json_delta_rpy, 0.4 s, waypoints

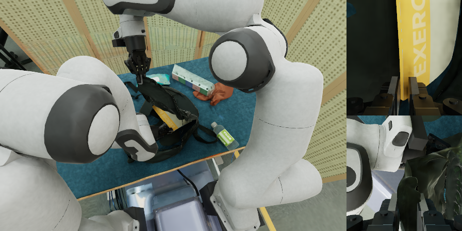R 485 8 322, -63 7 -77, 53 -70 -49, 13. L 361 -68 38, 20 -76 -61, 19 -58 79, 8. Camera 0 8 808, 50 -14 -86, -27 -96 0

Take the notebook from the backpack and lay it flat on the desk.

{"right": {"position": {"x": -0.2, "y": -0.2, "z": -0.1}, "grip": 0.00}, "left": {"position": {"x": 6.5, "y": 68.0, "z": 10.1}, "rotation": {"roll": -2.8, "pitch": 4.0, "yaw": -27.0}, "grip": 0.00}}
